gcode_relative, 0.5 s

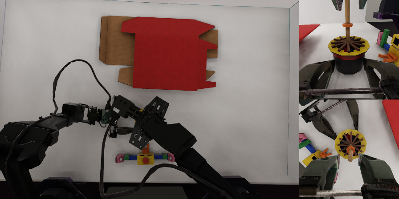R 274 -9 146, -2 3 -100, 84 -53 -3, 34. L 280 26 33, -12 -96 -26, -99 12 0, 62. Camera 298 -4 854, 7 -1 -100, -1 -100 1

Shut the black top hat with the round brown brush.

T1 G91 G1 X0.6 Y0.3 Z0.0 A0.2 B-0.2 C-0.2 S35.3
T2 G91 G1 X0.7 Y-0.2 Z0.0 A0.0 B0.0 C0.0 S21.2
